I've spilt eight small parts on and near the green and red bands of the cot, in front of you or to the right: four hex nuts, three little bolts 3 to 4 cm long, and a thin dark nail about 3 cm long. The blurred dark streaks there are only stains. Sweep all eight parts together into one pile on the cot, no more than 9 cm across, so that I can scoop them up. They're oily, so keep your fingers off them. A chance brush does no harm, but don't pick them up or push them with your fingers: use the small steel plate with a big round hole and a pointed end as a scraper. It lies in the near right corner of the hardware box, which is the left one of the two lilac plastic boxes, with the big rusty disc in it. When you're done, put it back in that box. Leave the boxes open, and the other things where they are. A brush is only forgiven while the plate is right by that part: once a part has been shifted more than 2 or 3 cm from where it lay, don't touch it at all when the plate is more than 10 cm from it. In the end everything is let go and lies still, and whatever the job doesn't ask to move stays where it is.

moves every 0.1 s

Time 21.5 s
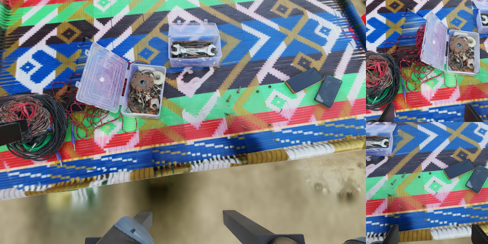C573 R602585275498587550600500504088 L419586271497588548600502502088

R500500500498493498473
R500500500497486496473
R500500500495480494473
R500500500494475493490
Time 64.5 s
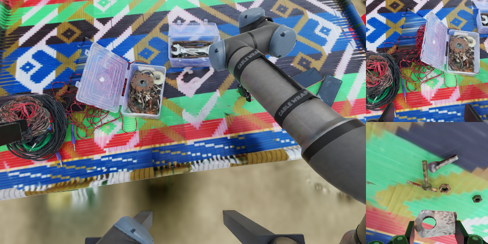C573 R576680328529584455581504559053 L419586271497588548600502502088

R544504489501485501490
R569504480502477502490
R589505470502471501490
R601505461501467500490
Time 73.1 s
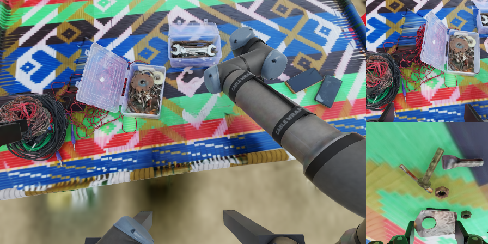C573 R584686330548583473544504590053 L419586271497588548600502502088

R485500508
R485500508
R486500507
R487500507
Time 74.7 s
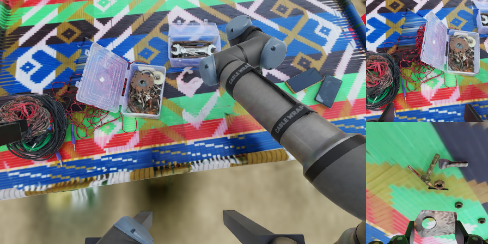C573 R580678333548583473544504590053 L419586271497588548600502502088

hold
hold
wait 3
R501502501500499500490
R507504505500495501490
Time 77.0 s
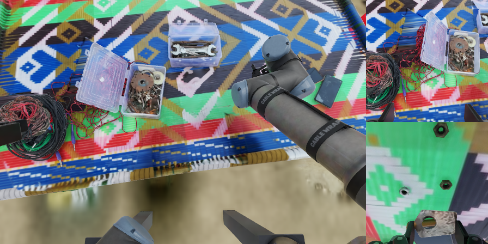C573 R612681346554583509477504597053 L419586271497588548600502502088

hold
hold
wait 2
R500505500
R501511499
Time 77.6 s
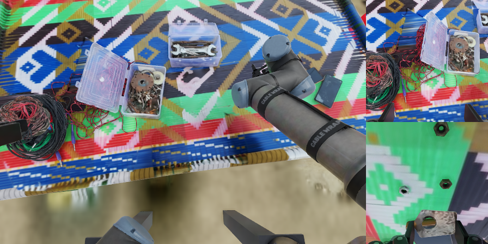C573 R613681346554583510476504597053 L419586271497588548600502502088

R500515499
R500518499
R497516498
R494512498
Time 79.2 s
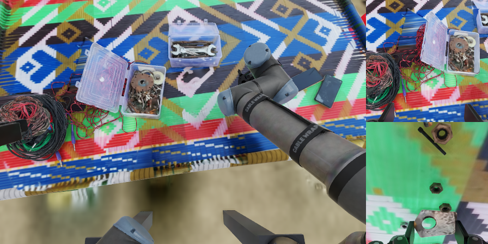C573 R600686344554583510476504597053 L419586271497588548600502502088

R477500497
R477500497
R477500497
R477500497
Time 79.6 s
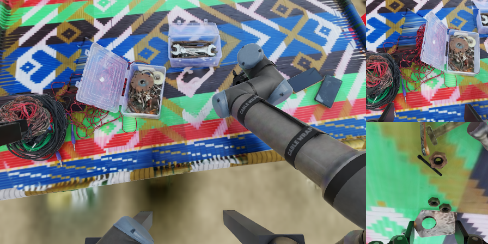C573 R594686343554583510476504597053 L419586271497588548600502502088

R477500496
R477499496
R477499496
R477499497
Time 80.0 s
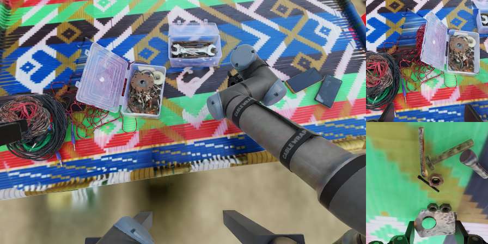C573 R589686342554583510476504597053 L419586271497588548600502502088

R477500497
R478500497
R482500498
R484500498
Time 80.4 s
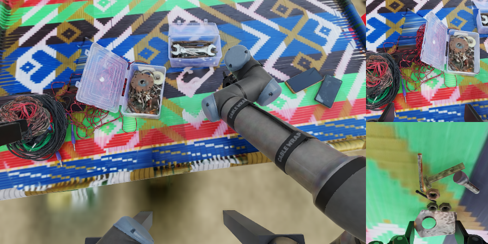C573 R584686341554583510476504597053 L419586271497588548600502502088

R485500498
R485501497
R488501498
R493500499
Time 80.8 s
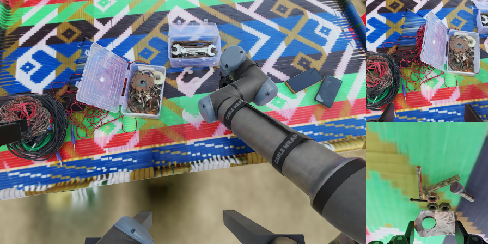C573 R581686341554583510476504597053 L419586271497588548600502502088

R498498500
R502487500
R505476501
R505476501
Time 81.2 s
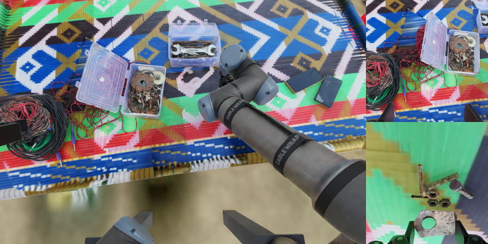C573 R581684341554583510476504597053 L419586271497588548600502502088

R504481501
R502488501
R501494500
R500497500
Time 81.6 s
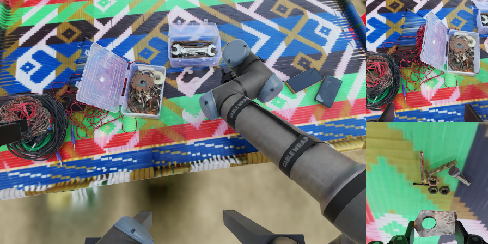C573 R582680341554583510476504597053 L419586271497588548600502502088

hold
hold
hold
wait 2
R535502496500506500490
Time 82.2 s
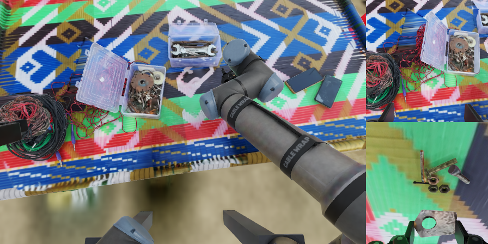C573 R582680341554583510477504597053 L419586271497588548600502502088

R598505482500516500490
R629507472500522500490
R614506474500519500490
R581504479500514500490
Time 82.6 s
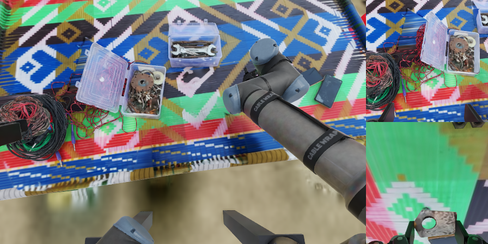C573 R606681337555583502490504599053 L419586271497588548600502502088

R546502486500508500490
R523501492500504500490
R511501496
R505501498
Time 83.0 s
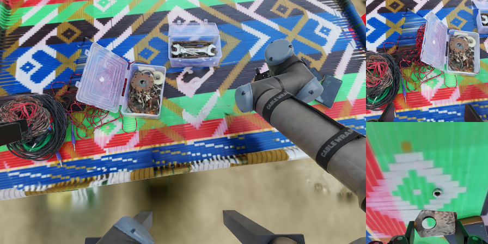C573 R615681334555583499495504600053 L419586271497588548600502502088

R502501499
hold
hold
hold
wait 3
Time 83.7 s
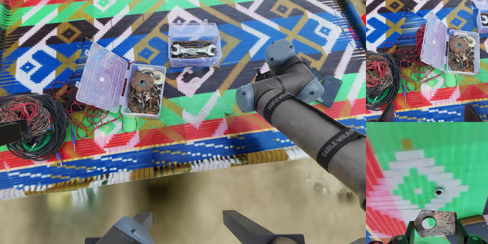C573 R615681334555583499496504600053 L419586271497588548600502502088

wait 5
R500505500
R500511500
R500515500
R500517499
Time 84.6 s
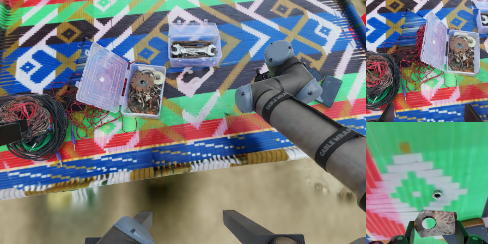C573 R615683334555583499495504600053 L419586271497588548600502502088

R501515499
R501512499
R501508499
R501505499
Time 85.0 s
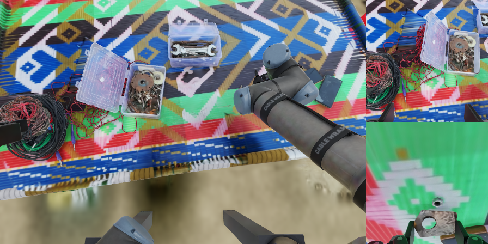C573 R615685334555583499495504600053 L419586271497588548600502502088

R495504499
R490503499
R484502499
R480502499
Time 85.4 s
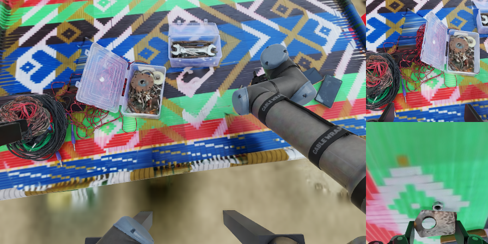C573 R613686334555583499495504600053 L419586271497588548600502502088

R478501500
R477500500
R477500500
R477500500
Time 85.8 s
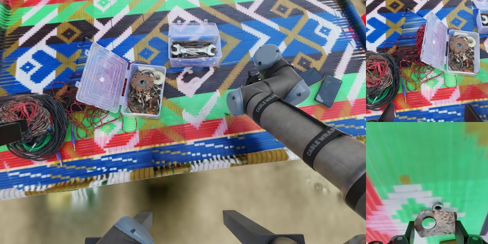C573 R608686334555583499495504600053 L419586271497588548600502502088

R477500500
R477500500
R477500500
R477500500
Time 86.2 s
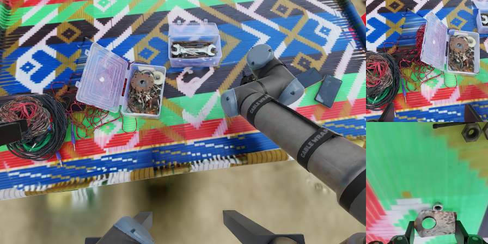C573 R602686334555583499495504600053 L419586271497588548600502502088

R477500501
R477501501
R477501501
R477501500
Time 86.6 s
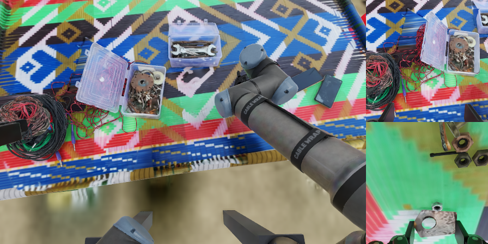C573 R597686334555583499495504600053 L419586271497588548600502502088

R476500500
R476500500
R476500500
R477500500
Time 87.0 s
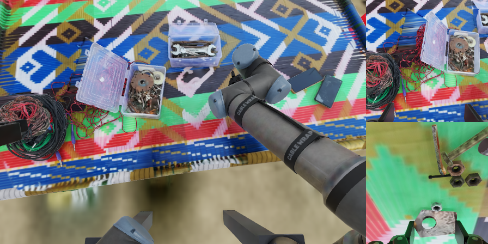C573 R591686334555583499495504600053 L419586271497588548600502502088

R477500500
R477500500
R477500501
R477500501
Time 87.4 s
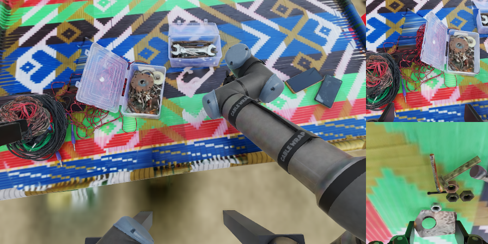C573 R586686335555583499495504600053 L419586271497588548600502502088

R484499500
R491498500
R498484500
R503470500
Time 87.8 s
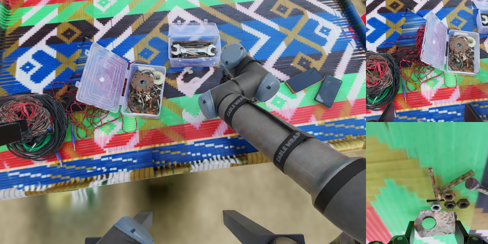C573 R583685335555583499495504600053 L419586271497588548600502502088

R504457500500500507490
R503448500500500514490
R502458500500500513490
R501470500501500511490
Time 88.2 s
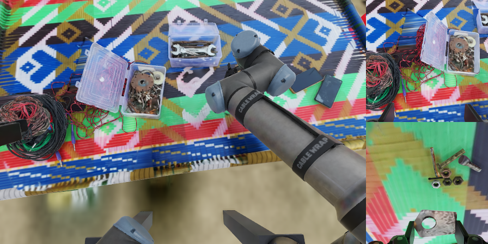C573 R583675335549587499495504600053 L419586271497588548600502502088

R500482500501500506490
R500490501501500503490
R500495501
R501497500
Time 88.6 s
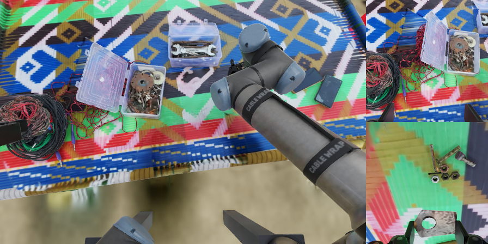C573 R583672335545589499495503600053 L419586271497588548600502502088

R501498500
hold
hold
hold
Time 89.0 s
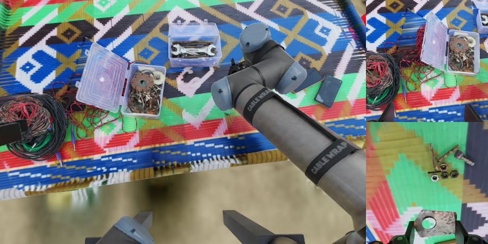C573 R583672335545589500495503600053 L419586271497588548600502502088

hold
R476502504501500503490
R414504512503500510490
R328506515504499520490
R339506513504499518490
R371504508503499514490
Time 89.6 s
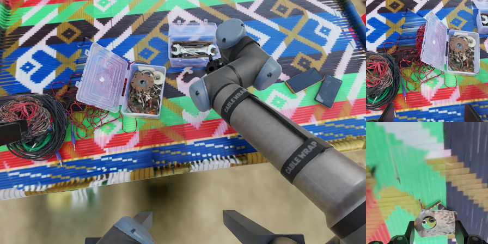C573 R556672338535594503494499600053 L419586271497588548600502502088

R325503492502499519490
R363502490501500515490
R390502490500500512490
R344500472498499517490
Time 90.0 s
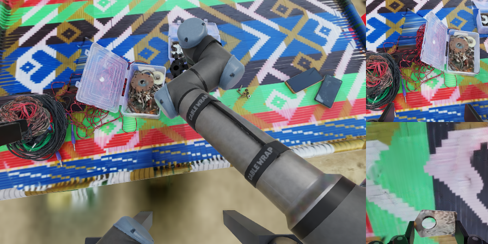C573 R523673337523597504494497600053 L419586271497588548600502502088

R377500475498499513490
R401500479498499511490
R375498464497499513490
R381498460496499513490
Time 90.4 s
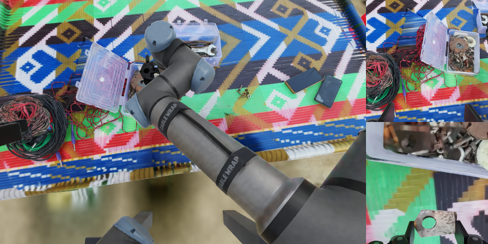C573 R494673331512599503494498600053 L419586271497588548600502502088

R401498466497499511490
R431499474498500507490
R461500485498500504490
R480501492
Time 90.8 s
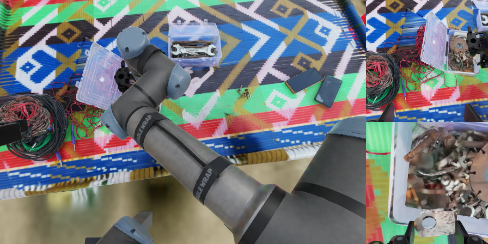C573 R475672324505600501494500600053 L419586271497588548600502502088

R490501496
R495501498
R497501499
hold
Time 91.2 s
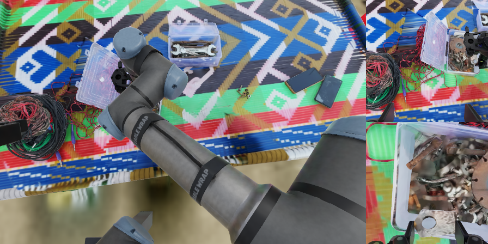C573 R473672323504600500494500600053 L419586271497588548600502502088

hold
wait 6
R501512500
R501534500
R501546500
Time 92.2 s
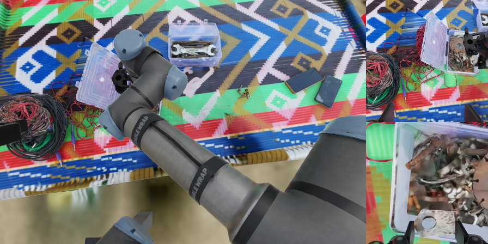C573 R473675323504600500494500600053 L419586271497588548600502502088

R500542500
R500530500
R500518499
R500510499
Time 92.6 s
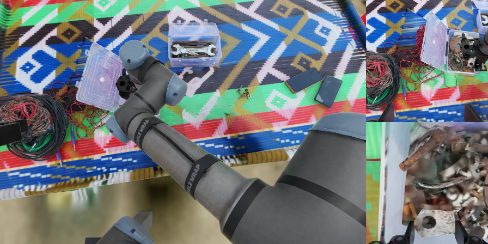C573 R473683323504600500494500600053 L419586271497588548600502502088

R500505499
R500503500
hold
hold
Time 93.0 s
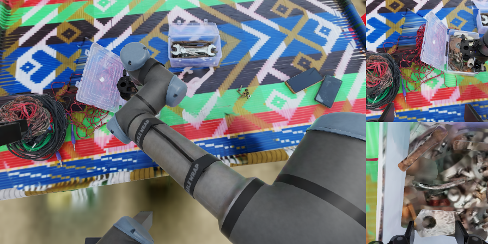C573 R473684323504600500494500600053 L419586271497588548600502502088

hold
R500498500
R500498500
R500498500
R499498500
R499498500
R499498500
hold
R500499500501500500514
R500499500501500500511
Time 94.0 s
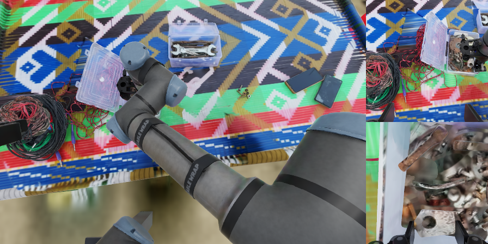C573 R473684323504600500494500600053 L419586271497588548600502502088

R500500500501500500511
R500501500500500500511
R500501500500500500508
hold
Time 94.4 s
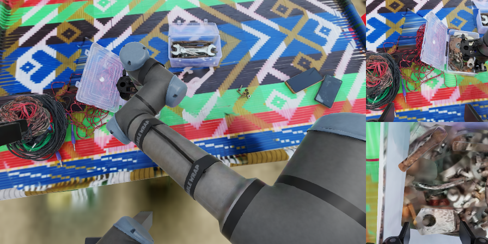C573 R473684323504600500494500600063 L419586271497588548600502502088

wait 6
R501490500
R501479500
R500457500
R500437501
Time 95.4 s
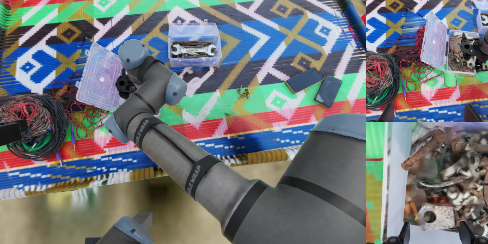C573 R473680323505600500494500600063 L419586271497588548600502502088

R500422501500500500524
R500413500500500500524
R500430500500500500525
R500450500500500501524
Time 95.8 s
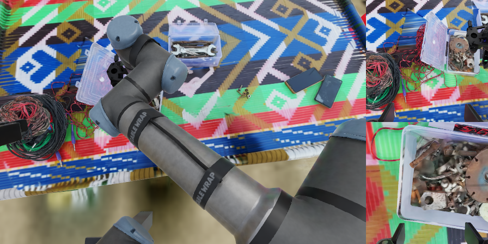C573 R473662323505600500494501600081 L419586271497588548600502502088

R500470500500500501513
R500484500
R500491500
R500494500
